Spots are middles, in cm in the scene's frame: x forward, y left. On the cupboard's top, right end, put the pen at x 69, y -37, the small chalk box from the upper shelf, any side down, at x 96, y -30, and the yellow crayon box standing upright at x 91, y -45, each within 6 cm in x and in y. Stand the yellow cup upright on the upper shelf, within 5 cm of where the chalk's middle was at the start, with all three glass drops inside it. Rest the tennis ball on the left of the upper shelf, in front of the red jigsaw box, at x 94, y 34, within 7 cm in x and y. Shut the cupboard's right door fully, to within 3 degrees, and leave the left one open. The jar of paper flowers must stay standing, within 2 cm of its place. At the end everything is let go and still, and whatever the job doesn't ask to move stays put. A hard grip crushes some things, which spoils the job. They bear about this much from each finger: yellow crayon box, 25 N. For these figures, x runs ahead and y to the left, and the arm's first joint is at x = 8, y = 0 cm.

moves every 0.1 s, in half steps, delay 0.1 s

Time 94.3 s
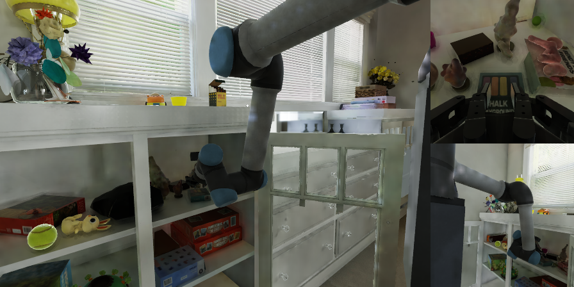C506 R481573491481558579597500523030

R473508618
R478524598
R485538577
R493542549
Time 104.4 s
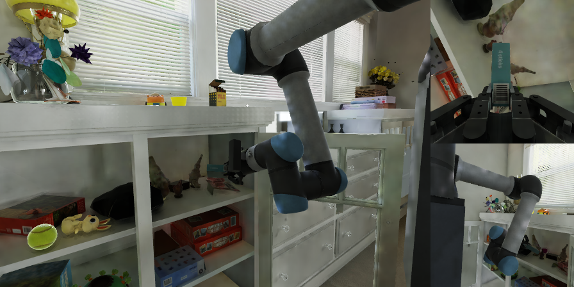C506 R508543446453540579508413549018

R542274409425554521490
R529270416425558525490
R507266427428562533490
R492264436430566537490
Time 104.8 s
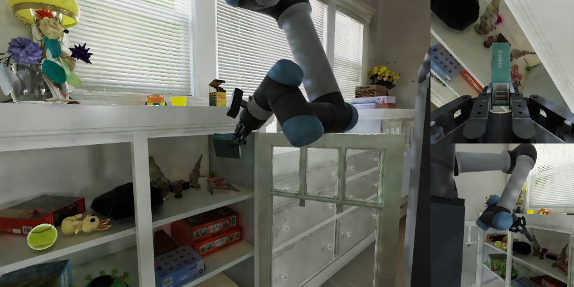C506 R513517436466562571527434570018

R480264443432568540490
R471262450435570542490
R464266464437570542490
R458268477437570544490
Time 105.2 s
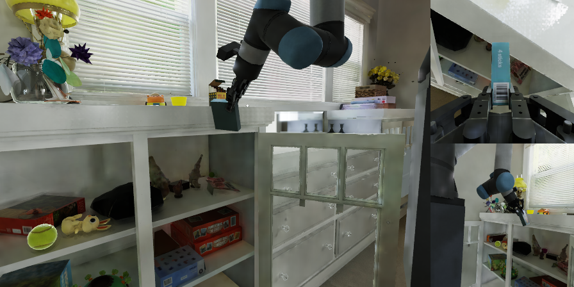C506 R511489430473576559556462574018

R448290525442564540490
R438310570448558537490
R436360622462544528490
R434406665473530520490
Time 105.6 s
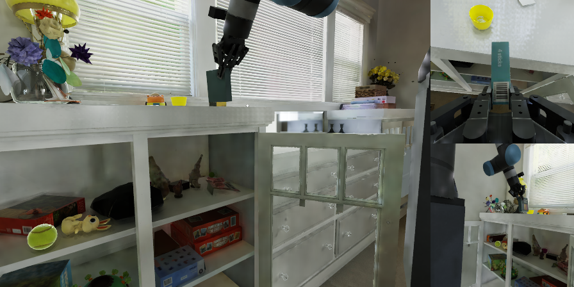C506 R505466432474584547578489562018

R436448694485518511490
R436478717492510506490
R436498729496504502490
R437508734
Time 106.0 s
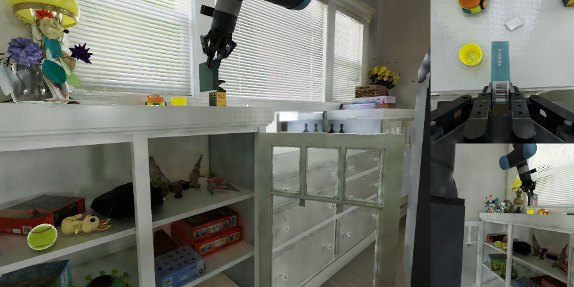C506 R497458454473586542584499555018

R437514736
R439516736
R439518736
R439518736
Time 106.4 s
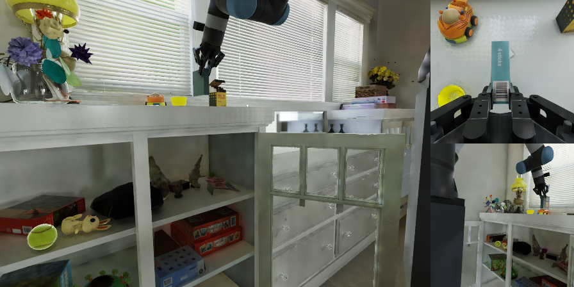C506 R488459481473587542584500555018

R442518724
R445516712
R451522681
R458526655
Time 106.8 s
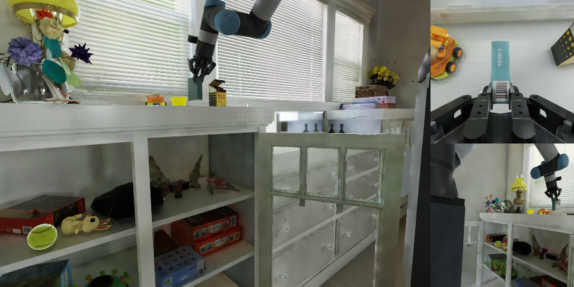C506 R481461508473587542584500555018

R465532614
R473534584
R483526553
R492518531
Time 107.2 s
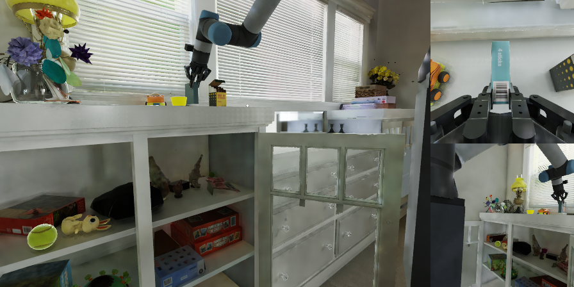C506 R476465523473587542584500555018

R497510518
R501504510
R503502508
R504500506
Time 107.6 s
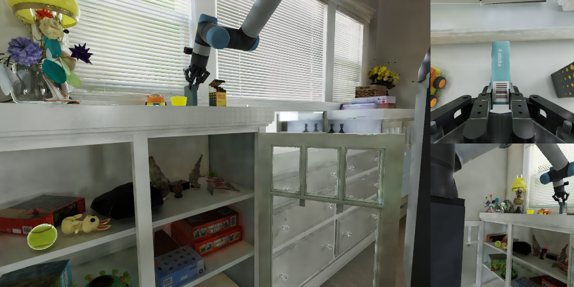C506 R475467526473587542584500555018

R504498504
R504498504
hold
hold
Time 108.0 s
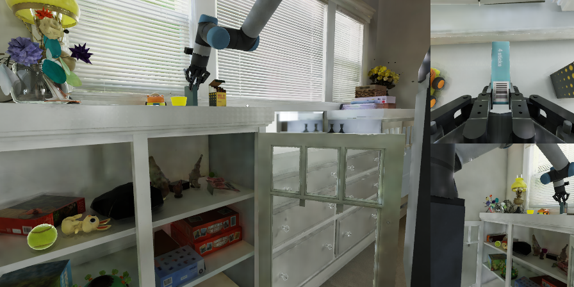C506 R475467526473587542584500555018

hold
R500510498
R498520498
R498526498
R498532498
R498528498500500500537
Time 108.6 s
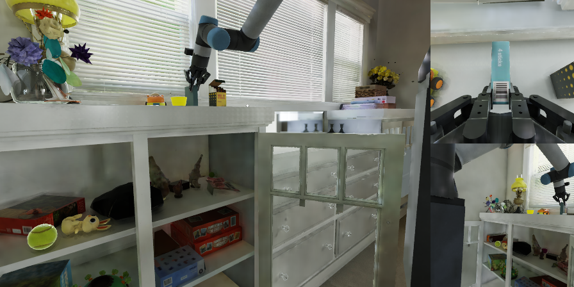C506 R475468527473587542584500555018

R498522496500500500537
R500516496500500500537
R500510496500500500537
R500508496500500500532
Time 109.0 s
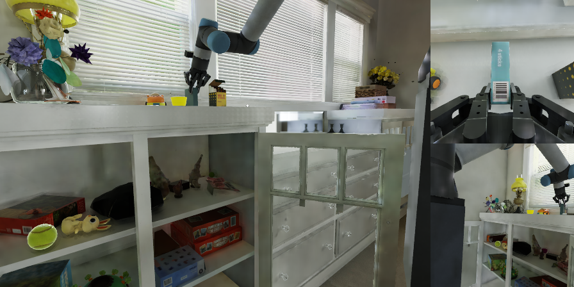C506 R475470527473587542584500555030

R500506496500500500517
R498506496
R498504498
hold
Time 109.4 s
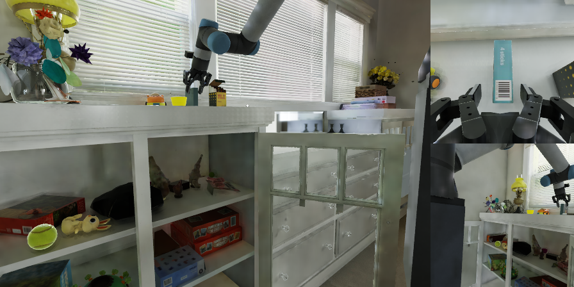C506 R475471527473586542584500555055

hold
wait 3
R505476490
R513452479
R524418462
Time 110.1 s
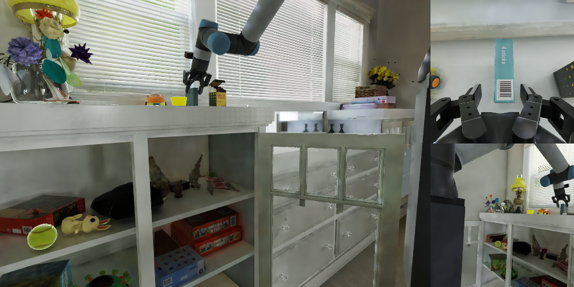C506 R475471526473587542584500554055

R531390452
R530392430
R525402414
R507444389
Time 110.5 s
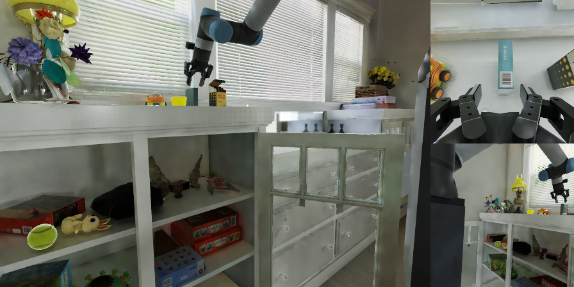C506 R478461520473587542584500555055

R490482368
R476518337504500504500
R466544314508500505500
R467556294517498511500
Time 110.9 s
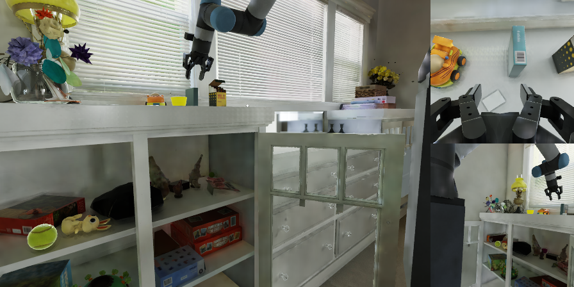C506 R477458505473587542584500555055

R470562279523496517500
R476560283529496522521
R483556291534494524521
R488546316534496524521
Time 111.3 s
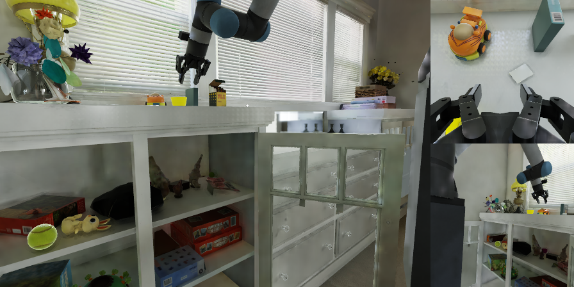C506 R473467480468581548583500556055

R494536340531496522521
R496524376525496518512
R498520404521496513500
R500512438513498509500
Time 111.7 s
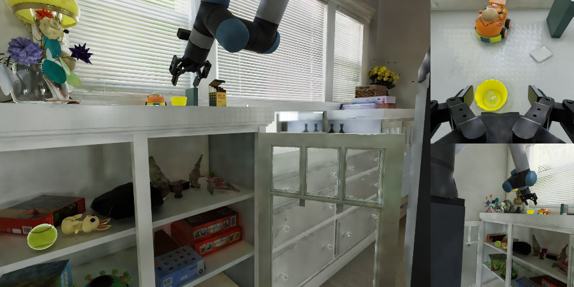C506 R472472461460571558582500557076

R502508462508498505500
R501504480
R501502490
R502500494
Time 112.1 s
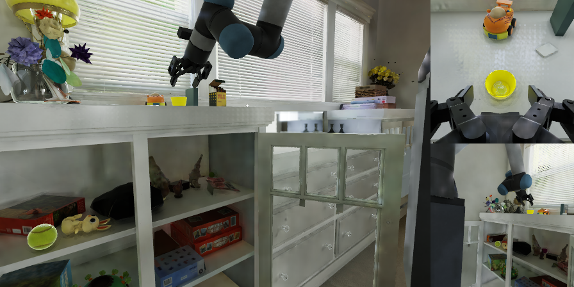C506 R472473455457567560582500558076

hold
hold
R491518513
R482534527
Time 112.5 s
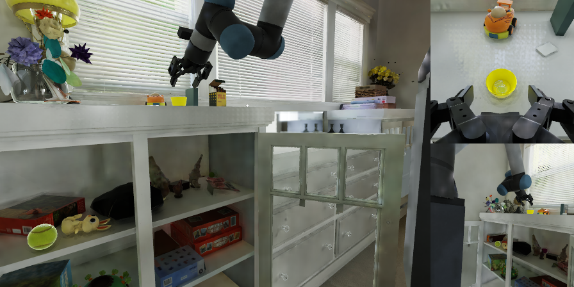C506 R472473454457567560581500558076

R471554544
R463566554
R465560552
R469552548
